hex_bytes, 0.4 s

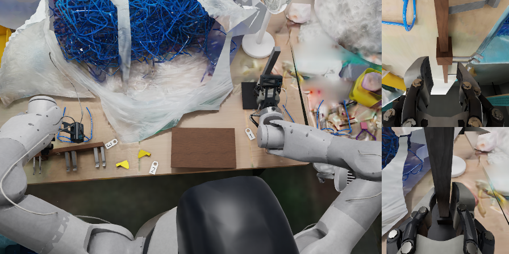R 274 1019 557, 0 17 99, 100 1 0, 21. L -495 1046 302, -34 94 -9, 17 -4 -98, 37. Camera 1144, 0 94 34, 100 0 0

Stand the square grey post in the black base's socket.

7BD802809800800800FFF800800800800800800B5B
